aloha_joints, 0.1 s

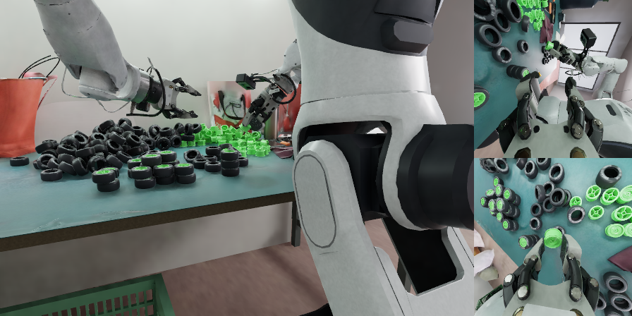R joints 16 -73 -51 -106 51 17 -12, 376 35 126, 34 55 -76, 51 -79 -34, 31. L joints 61 -14 -26 -96 -54 -30 -41, 324 220 195, 28 -91 -30, 9 -29 95, 46. Camera -503 471 248, 89 -40 -23, -41 -91 0
[1.061, -0.247, -0.447, -1.673, -0.941, -0.519, -0.722, 0.38, 0.272, -1.281, -0.882, -1.847, 0.886, 0.297, -0.215, 0.26]

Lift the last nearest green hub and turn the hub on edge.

[1.061, -0.247, -0.447, -1.673, -0.941, -0.519, -0.722, 0.38, 0.271, -1.209, -0.994, -1.901, 0.620, 0.149, -0.377, 0.15]
